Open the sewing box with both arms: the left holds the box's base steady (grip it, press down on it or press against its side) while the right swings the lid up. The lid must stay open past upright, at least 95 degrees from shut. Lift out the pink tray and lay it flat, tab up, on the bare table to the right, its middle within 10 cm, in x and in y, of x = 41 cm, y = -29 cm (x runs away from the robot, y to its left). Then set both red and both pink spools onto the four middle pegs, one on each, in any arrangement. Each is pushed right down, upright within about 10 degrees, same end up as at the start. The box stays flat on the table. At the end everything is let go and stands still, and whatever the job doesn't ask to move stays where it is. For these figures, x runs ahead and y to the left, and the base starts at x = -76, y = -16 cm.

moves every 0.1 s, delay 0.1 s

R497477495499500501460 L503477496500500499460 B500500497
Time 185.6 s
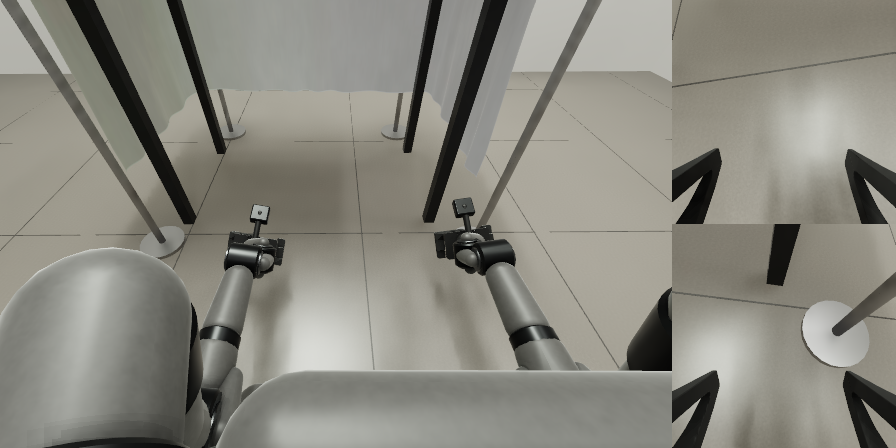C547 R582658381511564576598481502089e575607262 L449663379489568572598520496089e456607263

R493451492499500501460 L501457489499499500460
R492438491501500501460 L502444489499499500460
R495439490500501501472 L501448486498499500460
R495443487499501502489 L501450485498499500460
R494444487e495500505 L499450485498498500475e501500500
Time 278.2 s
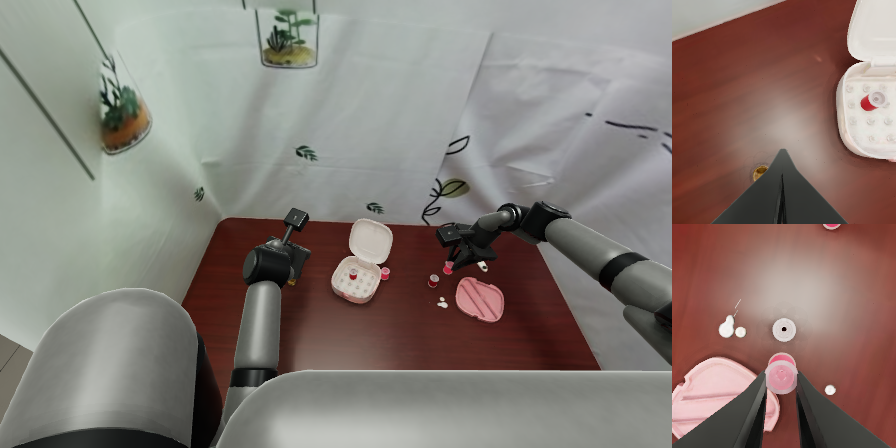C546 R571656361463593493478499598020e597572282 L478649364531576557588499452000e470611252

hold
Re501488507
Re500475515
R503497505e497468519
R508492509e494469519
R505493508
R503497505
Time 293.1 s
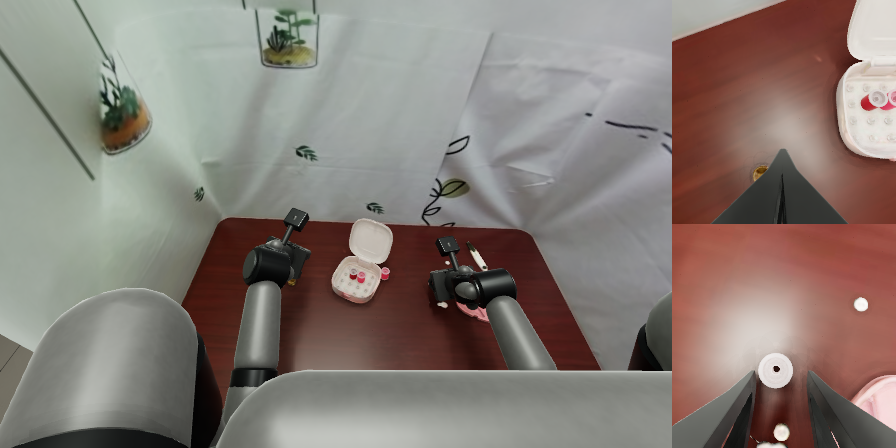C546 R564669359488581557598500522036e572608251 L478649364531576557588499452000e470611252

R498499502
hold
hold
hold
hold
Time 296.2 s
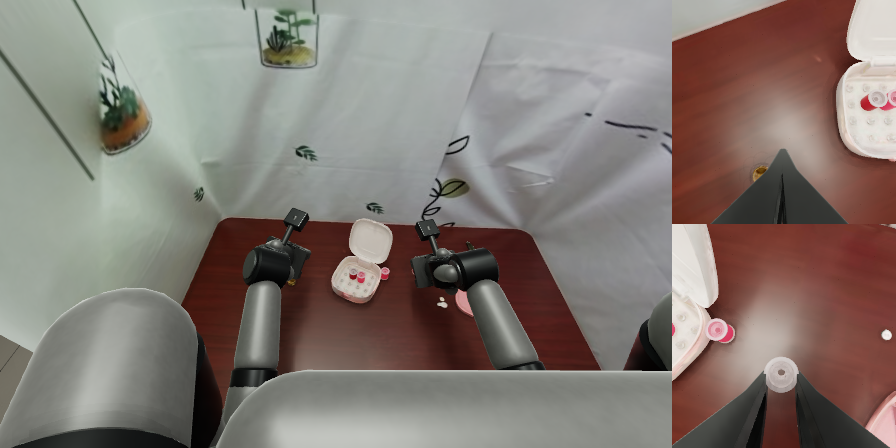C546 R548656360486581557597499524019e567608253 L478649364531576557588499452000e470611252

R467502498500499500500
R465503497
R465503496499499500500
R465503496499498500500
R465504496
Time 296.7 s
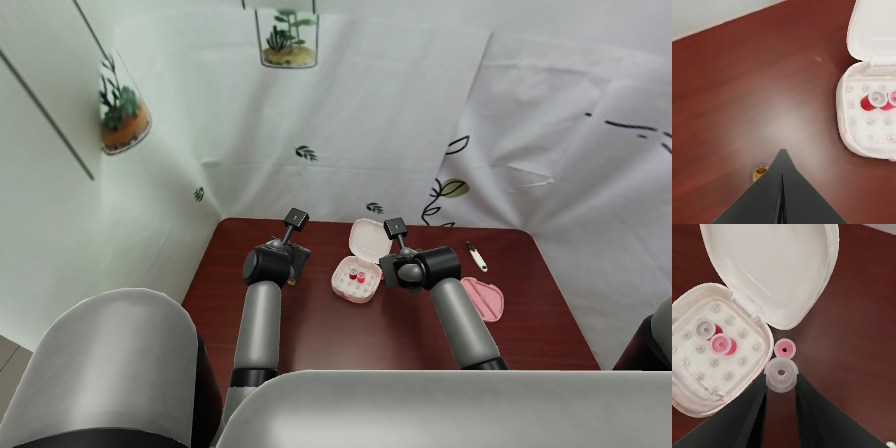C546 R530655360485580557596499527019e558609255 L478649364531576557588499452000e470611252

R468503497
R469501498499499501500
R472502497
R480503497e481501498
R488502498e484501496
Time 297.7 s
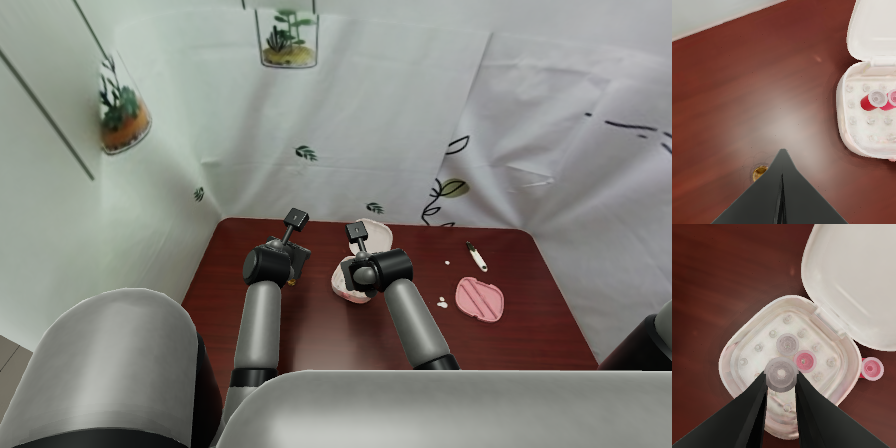C546 R511657359484581556596499529019e546609257 L478649364531576557588499452000e470611252

R495505499e500501500 Le500501499
R494505498
R496504498e501501500 Le500501499
R495505498
R496504499e501501500 Le500501499
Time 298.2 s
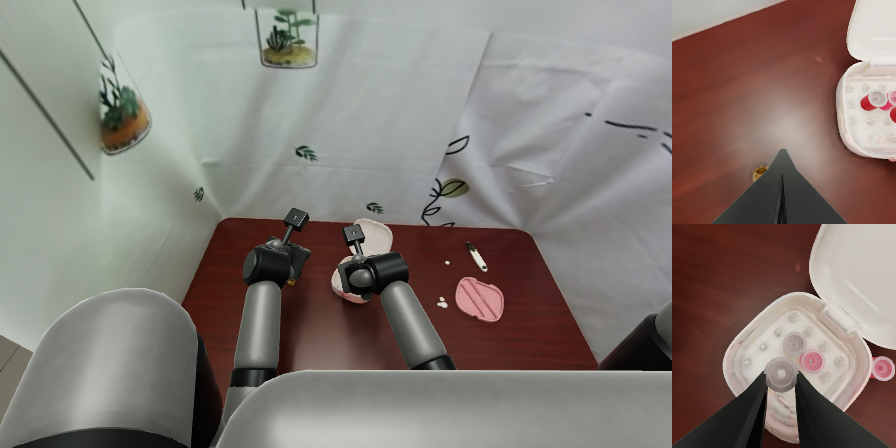C546 R509658358484582556596499529019e545609257 L478649364531576557588499452000e470611252

R495505498
R496503499e500501500 Le500501499
R495503500500499501500
R497502500
R498501500
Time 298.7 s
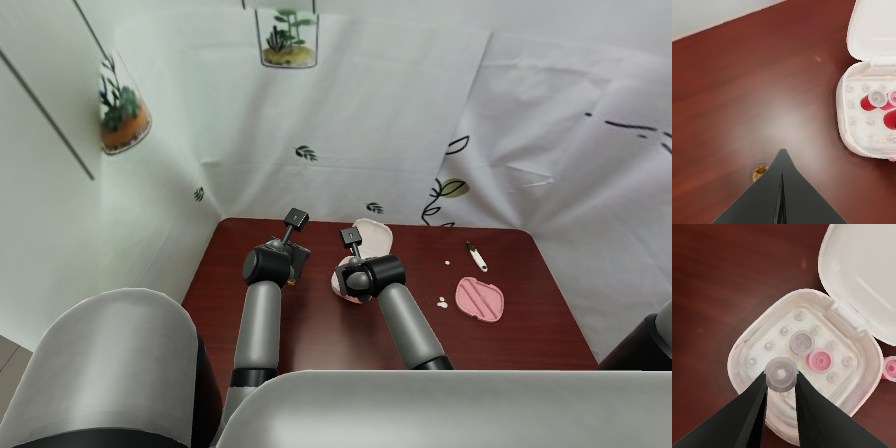C546 R508660358484582555596499529019e545608257 L478649364531576557588499452000e470611252

hold
R498501500
R498501500
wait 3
R499502501
R499503502
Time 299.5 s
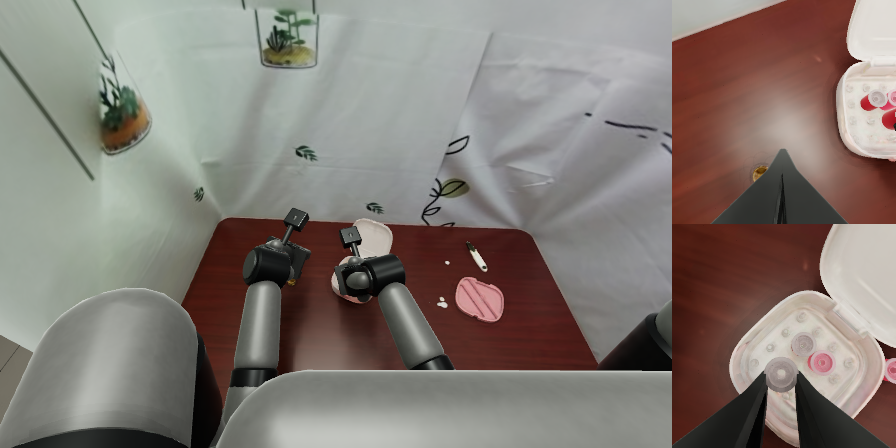C546 R507660358483582555595499530019e545608257 L478649364531576557588499452000e470611252

R500502502e498500501 Le500501499
R500506502
R500510501
R502513499
R504511500
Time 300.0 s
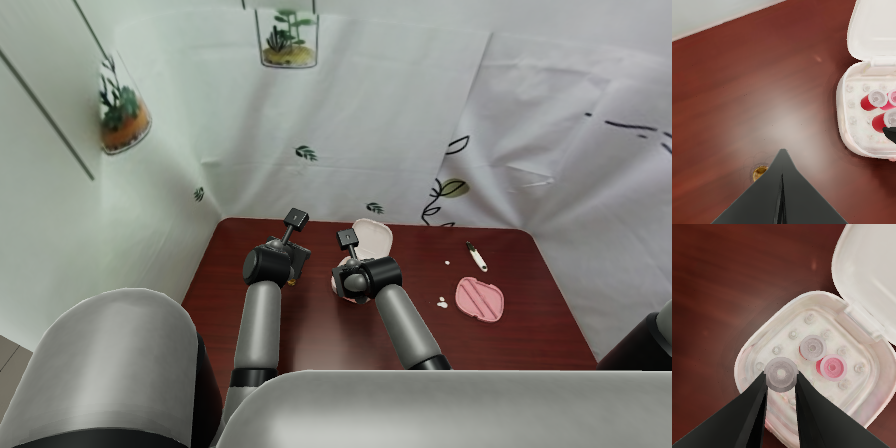C546 R506663358482581555595500531019e545608258 L478649364531576557588499452000e470611252

R503507501
R503507501
R504508503
R505510503
R504507503
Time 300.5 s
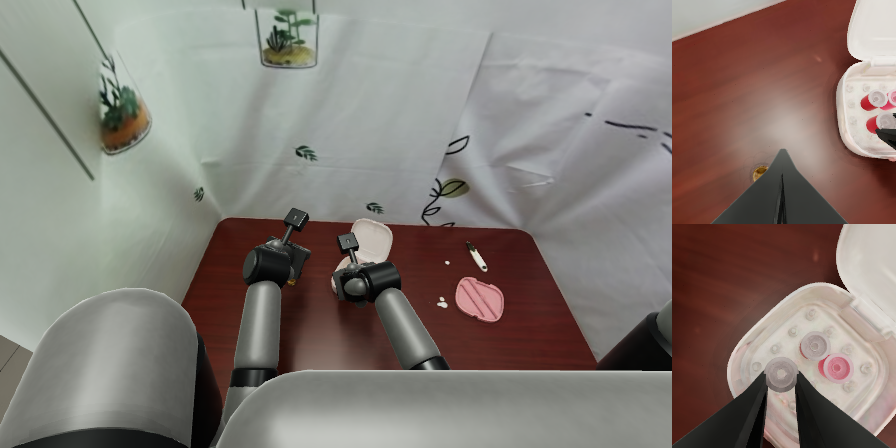C546 R506667358482582555595500531019e545608258 L477649364531576557588500452000e470611252

R503502503
R503501503
R504501503
R504501502
R503500502
R503501502
R502501501
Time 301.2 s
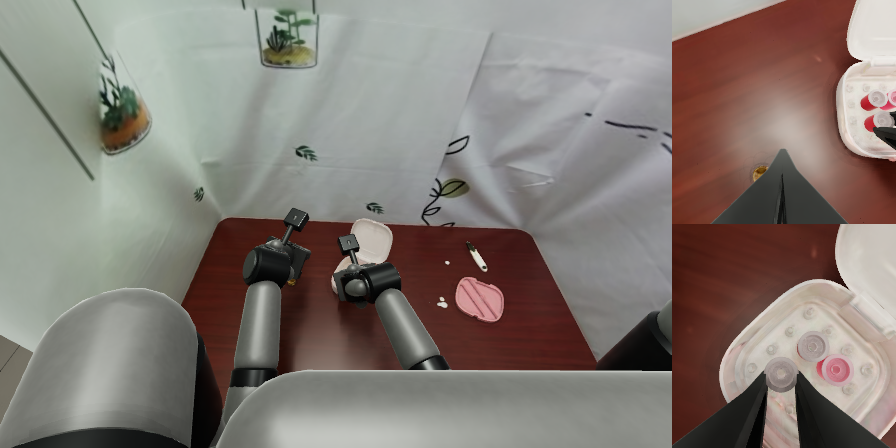C546 R507667359482582555595500530019e545608259 L478649364531576557588499452000e470611252

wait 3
R502501501
R504502502
R504504502
R502507501
R500509499e496501498
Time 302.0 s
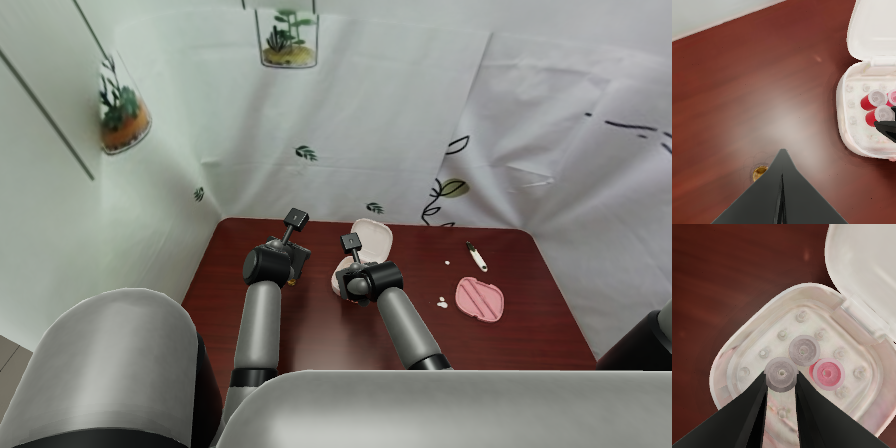C546 R508667360482581555595500530019e545608259 L478649364531576557588499452000e470611252

R501506499e496501498
R499501499
R498502497
R499504496
R499503497
R499503497
R499502498
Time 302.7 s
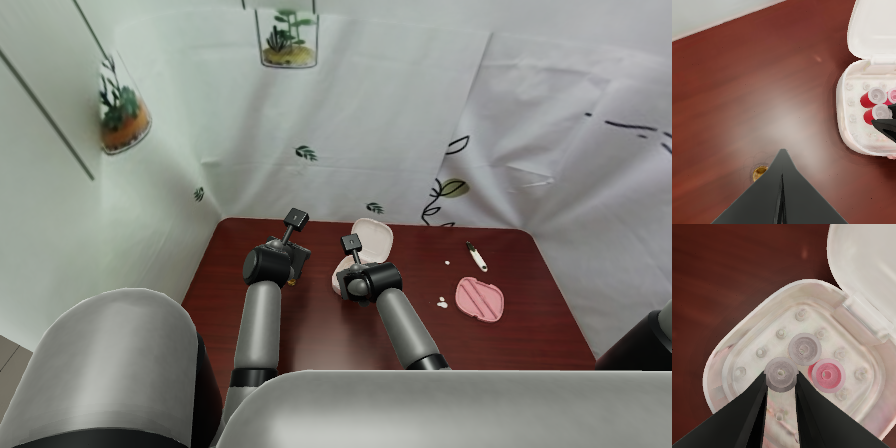C546 R508669360483581556595500530019e544608259 L478649364531576557588499452000e470611252

R499502498
R499501499
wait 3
R500501500500500500514
R500501500500500500508
hold
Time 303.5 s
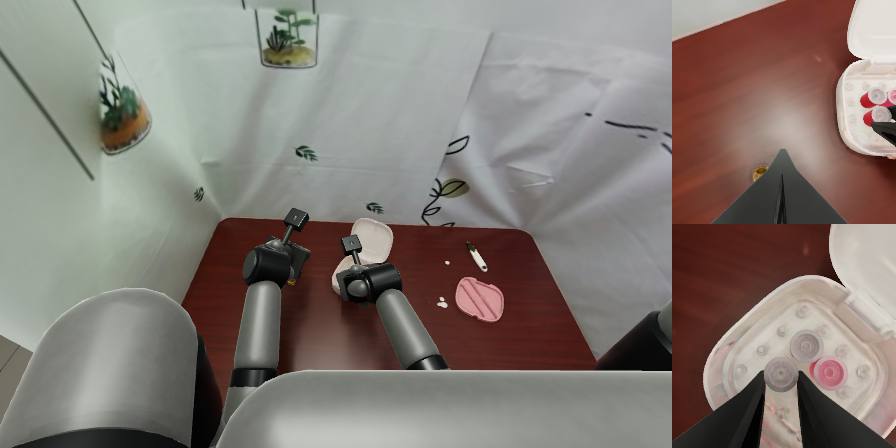C546 R508669360483581555595500530029e544608259 L478649364531576557588499452000e470611252

hold
hold
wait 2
R500485500
R500469500
R504465502501495500514
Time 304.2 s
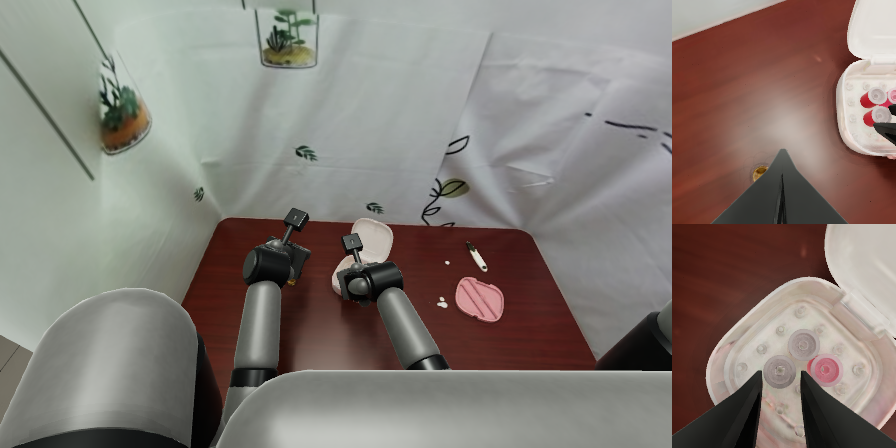C546 R508663360482581555595500530027e546608259 L478649364531576557588499452000e470611252

R511472501500491499514
R521488502500486498508
R524495505501483499500
R527501504501481499500
R528501504501482498500
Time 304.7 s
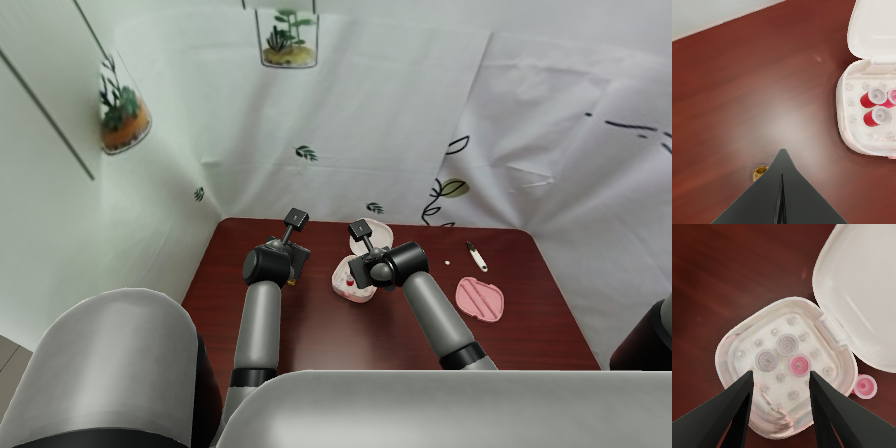C546 R515657359468581549585502552040e561606262 L478649364531576557588499452000e470611252

R529499506501482498500
R527498506501482499500
R528499506501482499500
R529501505500483498500
R530501505500483498500
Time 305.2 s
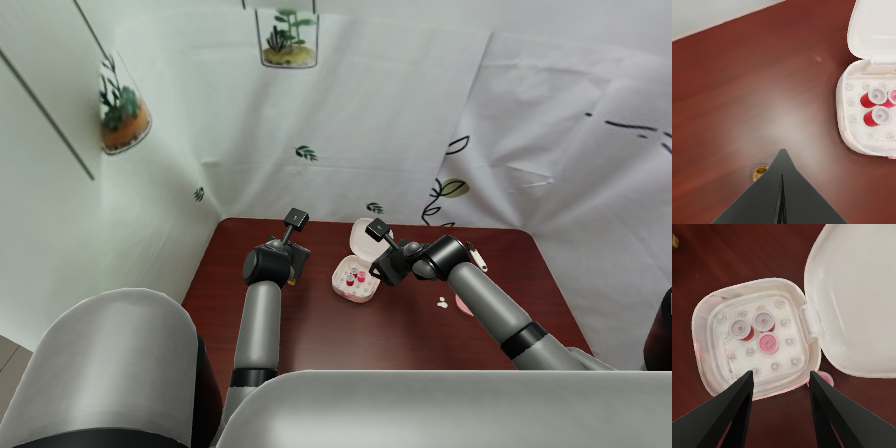C546 R526657361455581537564501577040e581598267 L478649364531576557588499452000e470611252

R528499505501482499500
R528499504501482499500
R529500504500483499500
R527500506500483499500
R524499507501485499500
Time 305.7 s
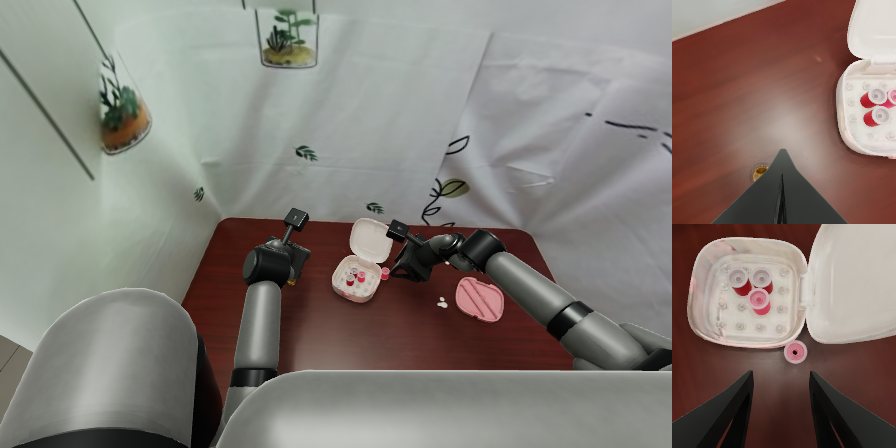C546 R536657361445580522539502592040e591589271 L478649364531576557588499452000e470611252

R518498506501490499500
R508502506501495499500
R501505505501497499500
R497506504
R494503505501498500500
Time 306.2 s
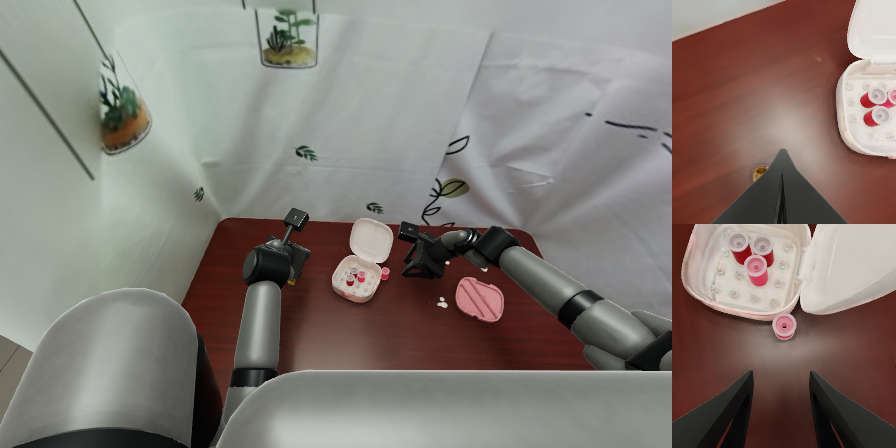C546 R542660363443581515527501596040e592586274 L478649364531576557588499452000e470611252

R495504505
R495504504500498500500
R494505503500497500500
R495501502
R497499502
